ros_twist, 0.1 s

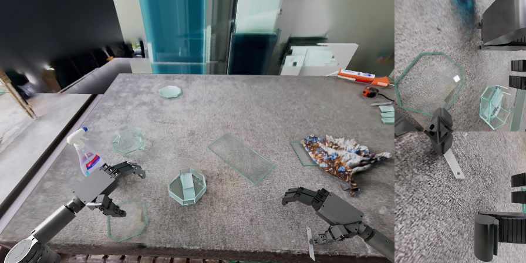R 327 -385 26, -2 38 -92, -98 -18 -5, 121, tips -61 -30 152, -101 -167 146, -77 -187 143, -6 -90 64. L 393 261 102, -6 -35 -94, 99 -15 -1, 123, tips -62 50 146, -92 187 127, -70 213 122, -11 105 32. Base. Camera 58 1 730, 73 0 -69, 0 -100 -1

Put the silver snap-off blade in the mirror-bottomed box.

right_twist: {linear: {x: -0.012, y: 0.006, z: 0.001}, angular: {x: 0.00, y: 0.00, z: 0.00}}
right_gripper: {position: 0.124}
right_thumb: {thumb_x: 0.000, thumb_y: 0.000, thumb_z: 0.000}
right_index: {index_x: 0.000, index_y: 0.000, index_z: 0.000}
right_middle: {middle_x: 0.000, middle_y: 0.000, middle_z: 0.000}
right_ring: {ring_x: 0.000, ring_y: 0.000, ring_z: 0.000}
left_twist: {linear: {x: 0.000, y: 0.000, z: 0.000}, angular: {x: 0.00, y: 0.00, z: 0.00}}
left_gripper: {position: 0.124}
left_thumb: {thumb_x: 0.000, thumb_y: 0.000, thumb_z: 0.000}
left_index: {index_x: 0.000, index_y: 0.000, index_z: 0.000}
left_middle: {middle_x: 0.000, middle_y: 0.000, middle_z: 0.000}
left_ring: {ring_x: 0.000, ring_y: 0.000, ring_z: 0.000}
cmd_vel: {linear: {x: 0.000, y: 0.000}, angular: {z: 0.00}}
